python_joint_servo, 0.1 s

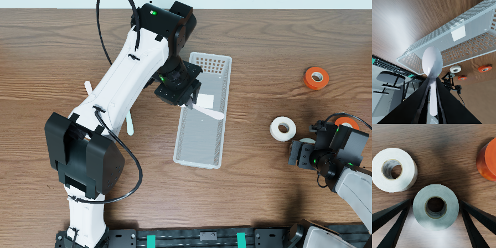R joints -21 77 21 -6 -6 -12, 248 -331 15, 47 -7 -88, -15 -99 0, 92. L joints -27 122 119 -89 25 -79, 326 12 184, -21 -34 -92, 80 -59 4, 13. Camera 54 25 792, 34 0 -94, 0 -100 0
right.servo_j([-0.368, 1.349, 0.370, -0.113, -0.100, -0.201])
right.gripper.move(0.092)
left.servo_j([-0.469, 2.133, 2.070, -1.557, 0.432, -1.370])
left.gripper.move(0.013)

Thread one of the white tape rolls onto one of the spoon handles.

right.servo_j([-0.368, 1.349, 0.370, -0.112, -0.100, -0.201])
right.gripper.move(0.088)
left.gripper.move(0.000)
